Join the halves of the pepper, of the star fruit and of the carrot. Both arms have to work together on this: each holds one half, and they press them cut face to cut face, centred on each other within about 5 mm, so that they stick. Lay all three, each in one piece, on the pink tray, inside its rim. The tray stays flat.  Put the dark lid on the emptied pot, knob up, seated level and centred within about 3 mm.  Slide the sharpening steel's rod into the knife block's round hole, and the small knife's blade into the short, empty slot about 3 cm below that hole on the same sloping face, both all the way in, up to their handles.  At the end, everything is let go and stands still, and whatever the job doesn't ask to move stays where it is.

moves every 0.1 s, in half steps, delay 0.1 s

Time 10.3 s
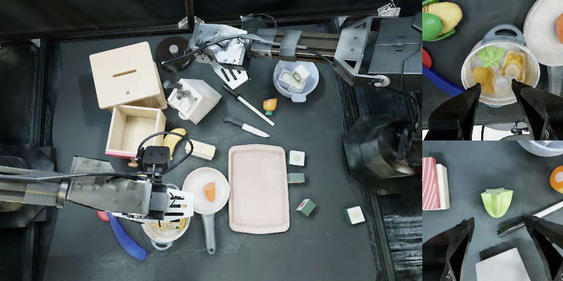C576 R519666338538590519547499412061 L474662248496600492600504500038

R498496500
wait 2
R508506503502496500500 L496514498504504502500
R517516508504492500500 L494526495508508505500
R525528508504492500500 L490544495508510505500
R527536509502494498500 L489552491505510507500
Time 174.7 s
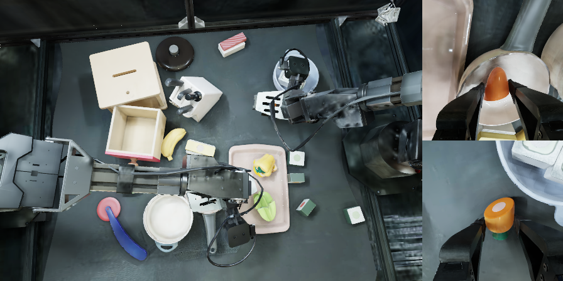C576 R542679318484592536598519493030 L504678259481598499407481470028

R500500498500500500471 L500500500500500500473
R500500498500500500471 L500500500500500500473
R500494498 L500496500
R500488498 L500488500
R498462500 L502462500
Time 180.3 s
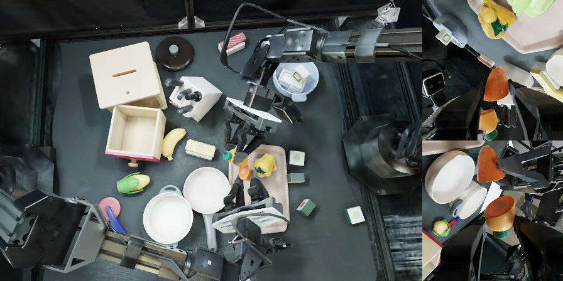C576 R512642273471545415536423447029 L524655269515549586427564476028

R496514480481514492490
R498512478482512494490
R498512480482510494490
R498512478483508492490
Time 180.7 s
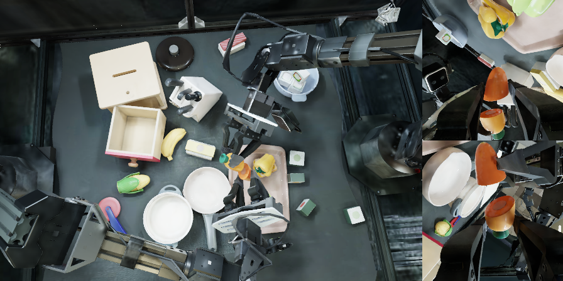C576 R511644272466539414532419451029 L524655269515549586428564475028

R498512478483508492490
R502508482486506495490
R506506484490504495490
R505504488494502495490
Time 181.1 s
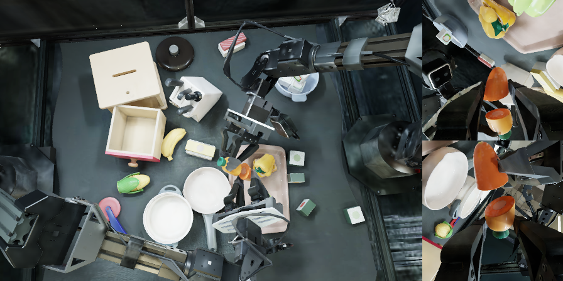C576 R510645270464535414529416454029 L524655269515549586428564475028

R505504488494500495490
R505504488494500495490
R507502491494500495490
R507502493494500495490
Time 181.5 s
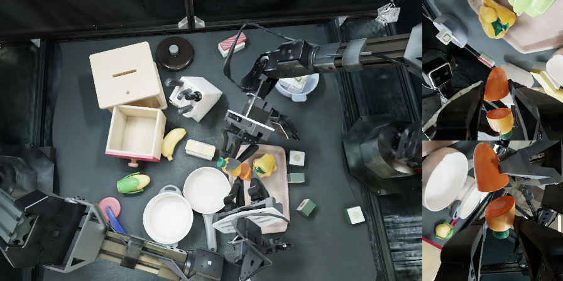C576 R510646270464534413529416455029 L524655269515549586428564475028

R505500494
R502502496
hold
hold
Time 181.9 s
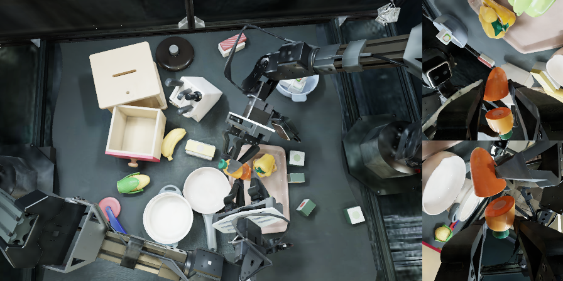C576 R510646269464533413528415456029 L524655269515549586428564475028

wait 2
R504504502496506498490 L496498500504496502490
R507508507492512495490 L492496497508490505490
R509510507494510495490 L490492499508492505490
R509508509 L490490497504498504490
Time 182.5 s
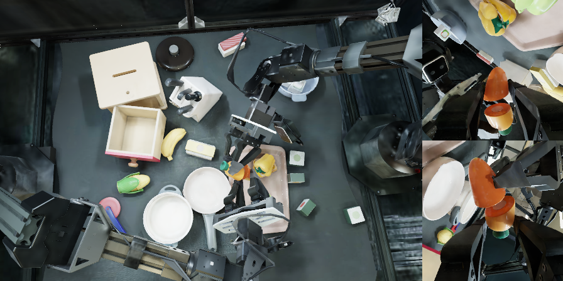C576 R512647268462531413523412459029 L523655269511547588428565474028

R509508509 L490490499
R509508507 L488490503
R510506505 L488486501
R512506503 L490482503
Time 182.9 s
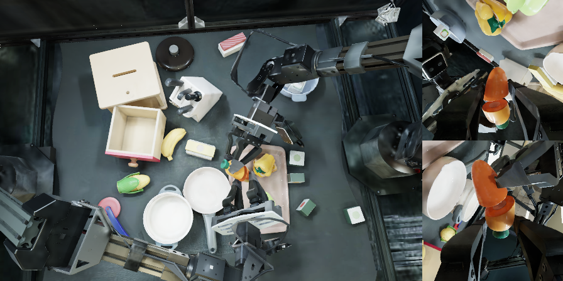C576 R511647270460530414523412458029 L523655268512546588427564476028

R512506503 L490486503
R512506501 L490484503
R512506501 L490486503
R512504501 L490486503
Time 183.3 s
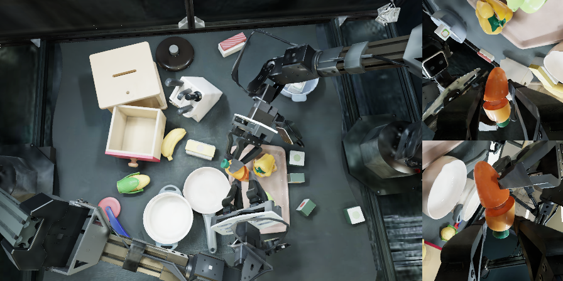C576 R511647269459530414523412458029 L523655268512546588427564476028

R512504501 L490486503
R512504501 L490486503
R510502501 L494490501
R504500502 L496494502
R504500500 L498496502
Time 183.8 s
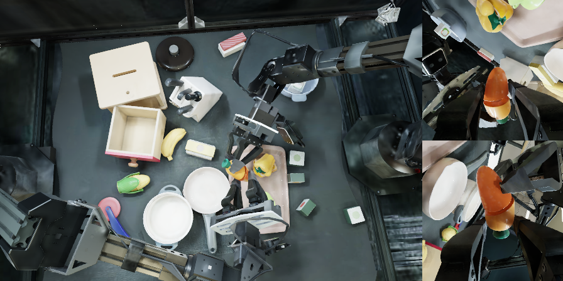C576 R512648269460530414522412458029 L522654268512546588427564476028

R502498500
hold
L500496502
L500496502
L498496500
R500496502
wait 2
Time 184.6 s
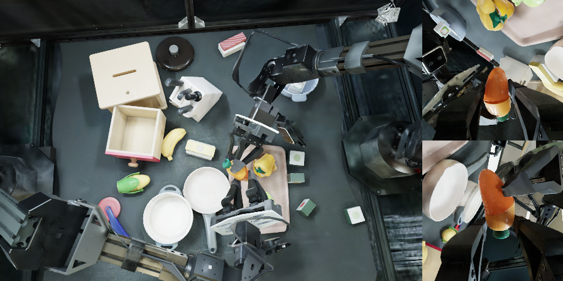C576 R512648269460531414522412458029 L522653268511547588427564475028

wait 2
L500502500
R500500500 L500500500
L500500502502500500522
L498500502502498500522
L500502502500500500519
R496498504 L506504501
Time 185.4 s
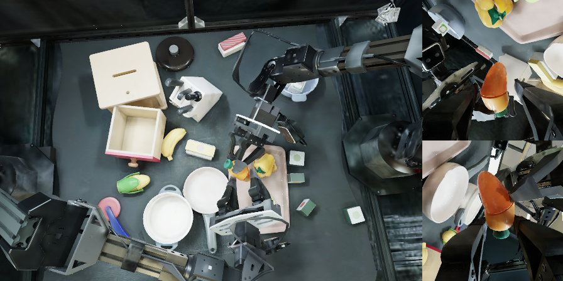C576 R513648269462532413523412458029 L521653269509546588427563474048

R496498504 L508502501
R496498502 L506502501
L506502503
L504500502
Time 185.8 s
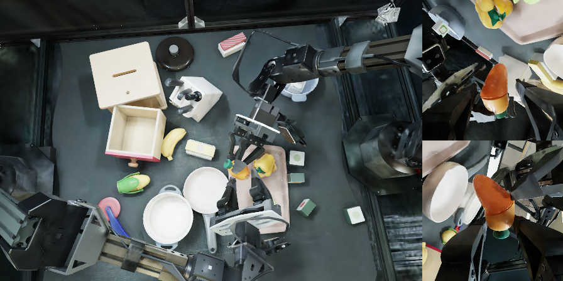C576 R513648269461531413523412458029 L522653268510547588427564475049

hold
L499494492
L496488482
L494466461500498500500
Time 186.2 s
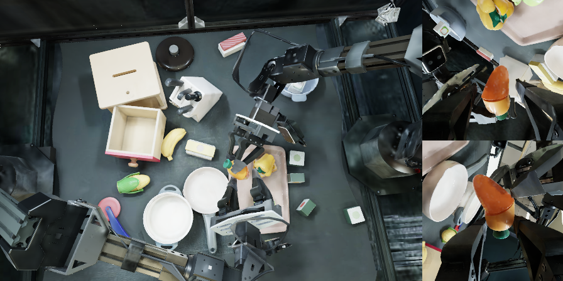C576 R513648269461531413523412458029 L522653268510547588427564475049

L491446445498498498500
L495458449
R508496501502496500490 L492454477494498497500
R518492504506494503490 L489442509490494497500
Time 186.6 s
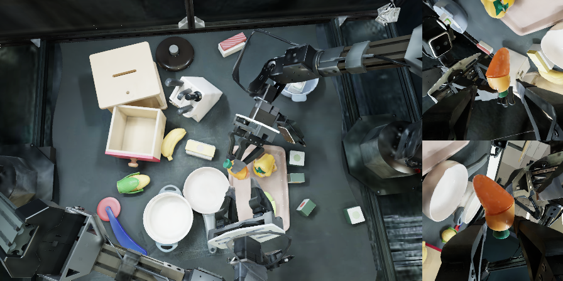C576 R513648269461532413523412458029 L520646261509547588428564473049

R524488502508494503490 L485422527488490495500
R520488504506496503490 L492428525491492493500
R536482505510492503490 L489428527491492491500
R554474507516486504490 L487424527489494491500
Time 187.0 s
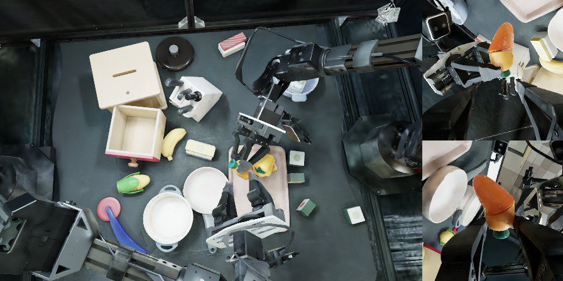C576 R517647269464535413526414455029 L518637266506551586431564467049

R567470511520484504490 L485410531489492491500
R551478509514488501490 L489432527491494493500
R548484505516488502490 L487438533489490493500
R550486501518484502490 L482434536487490491500
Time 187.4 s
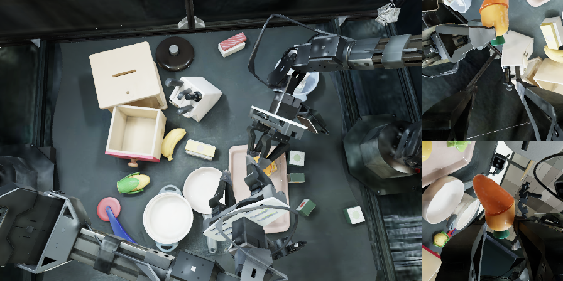C576 R526642270471542414532420449029 L516626271503555584435565460049

R554484501522480504490 L478424544485488490500
R546490498524480502490 L474426556483484486500
R536496498524480502490 L472434560481482486500
R531500493524480502490 L472442560481484486500
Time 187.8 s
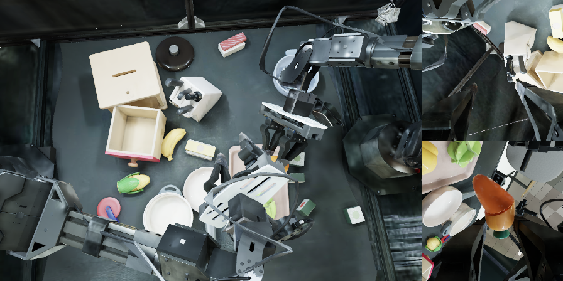C576 R534640270479553418541428443029 L511616279499562579443564449049

R525504486524478504490 L470448563479484486500
R521504486526478505490 L468456565477482486500
R517504486524478504490 L468460565477482486500
R513506487526478505490 L467468569477480484500
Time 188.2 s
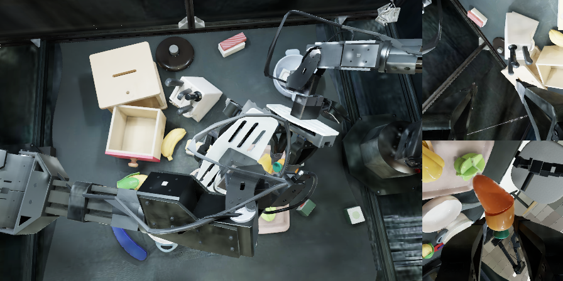C576 R539641268488563424549437440029 L506609291494571570453560436049

R509506487527478507490 L467474571478480482500
R505504488525478507490 L470478565479482484500
R503506486525478507490 L467488567479482486500
R499506488525478508490 L467498567477482486500
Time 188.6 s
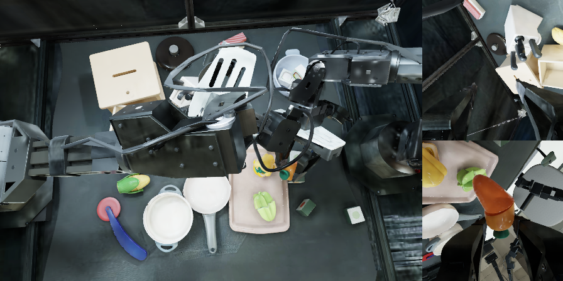C576 R542643265496573432558447439029 L500606304493579561467556424049

R497506488525480508490 L470500563477482486500
R495508485525480508490 L469506567477482486500
R494510483527478509490 L469510567477482486500
R491510485525478508490 L472512564479482488500
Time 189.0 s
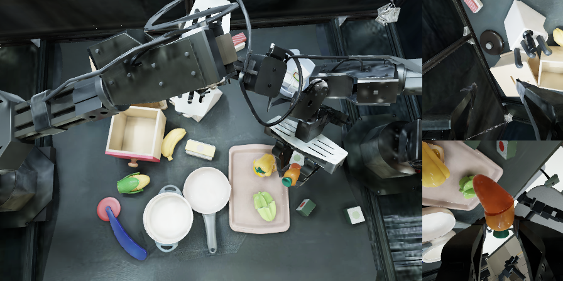C576 R544646263501582443567457440029 L494607316493587549482547414049

R487510485525478508490 L470518563479482488500
R485512485525478508490 L470524563479482486500
R484514482525478508490 L472524562479482486500
R482518480525478507490 L472528564479482486500
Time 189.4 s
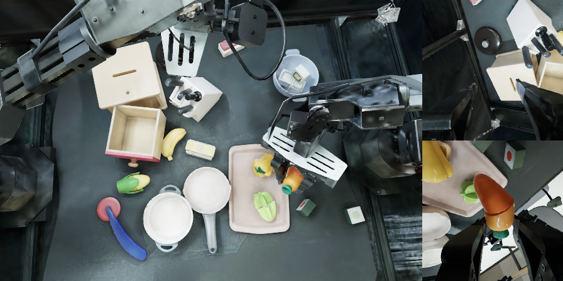C576 R544648260505589455576468444029 L488610328494592538496537407049

R480520480525478507490 L472534562477482486500
R478520480525478508490 L474540560479484486500
R468524477525478508490 L476548556479484486500
R460528474523478508490 L479554552481486486500
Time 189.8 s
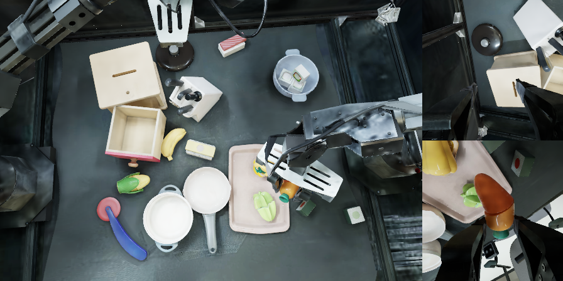C576 R542652257507594467582476449029 L483616339496596527508528404049

R456532474523478506490 L481554548483488488500
R447536471521480508490 L486560541485490488500
R439542468521480508490 L489570535485490490500
R433544465521480508490 L491576533487490491500
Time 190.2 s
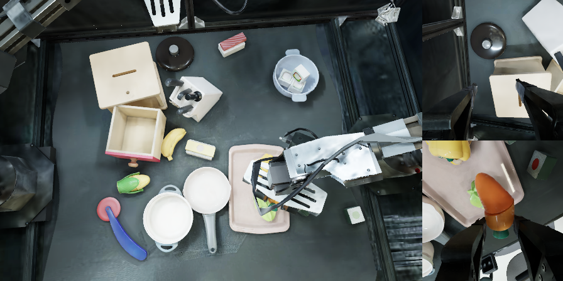C576 R537658252508598480588484456029 L479625348500598519518518403049

R450528475516486506490 L496554520491494493500
R454526477513488507490 L498562518490496495500
R452530477513488507490 L498574518488496495500
R446536473513486507490 L493590525486494495500
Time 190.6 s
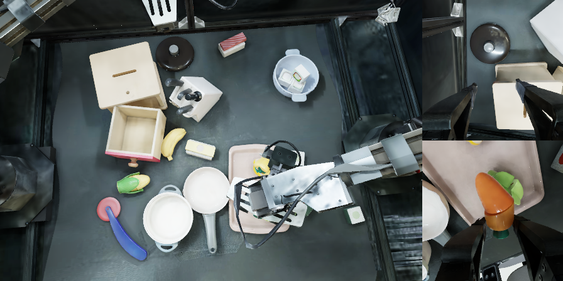C576 R530665248508599490592489461029 L477634352503599515523513404049

R458526480509488507490 L494572522490494497500
R471520487505492507490 L494572520490496497500
R480516494504496504490 L498572516490496495500
R484514494504496504490 L498574516488496495500
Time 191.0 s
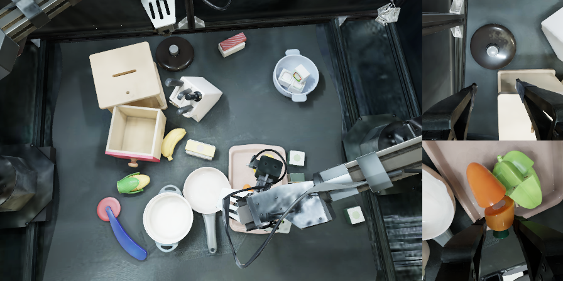C576 R525671246507600495593492465029 L475646357506599510528508404049

R487510493 L496564516490498497500
R487508493502496504490 L497556512492498497500
R488504495 L502544504492500497500
R488504497 L504538500494502497500
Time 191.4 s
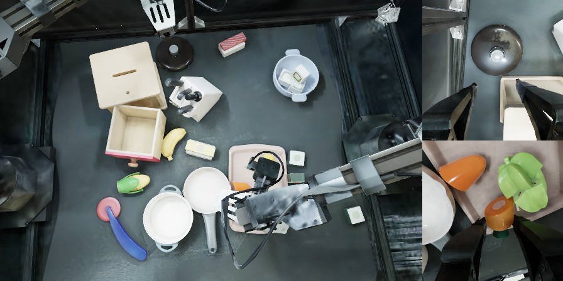C576 R525673246507600495594492466029 L473653360507599508532505405049

R490502497 L504534500494502499500
R490502497 L506536501
R490502497 L504536498494504499500
R492502495 L506532499
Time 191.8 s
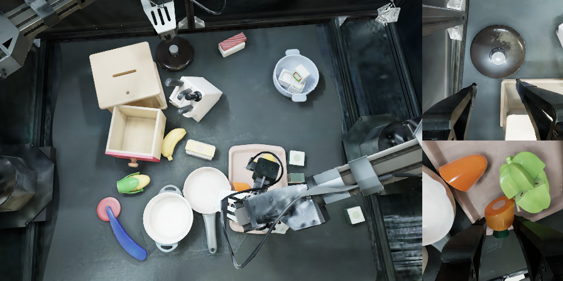C576 R524674246506600495594492466029 L473656361507600507532504405049

R492502497 L504534500
R492502497 L504532500
R494502497 L504526498
R494500497 L504522496
